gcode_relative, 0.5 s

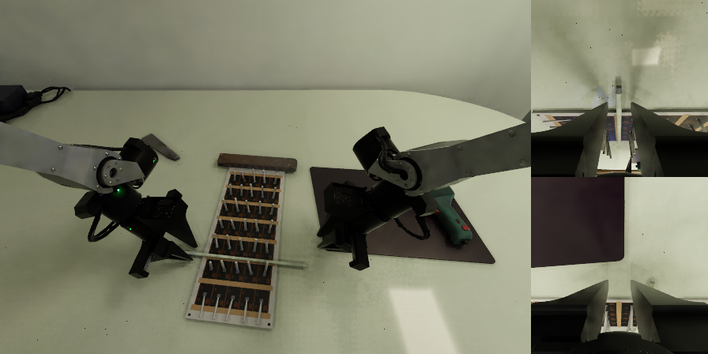R 287 -112 34, 6 49 -87, -99 11 0, 24. L 272 144 16, -5 -50 -86, 99 -11 1, 26. Camera 30 1 476, 69 -1 -72, 0 -100 1

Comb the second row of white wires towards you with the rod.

T1 G91 G1 X-0.3 Y0.0 Z-0.7 A-0.1 B0.1 C0.1 S25.2
T2 G91 G1 X0.0 Y0.0 Z0.0 A-0.1 B0.0 C-0.3 S0.0
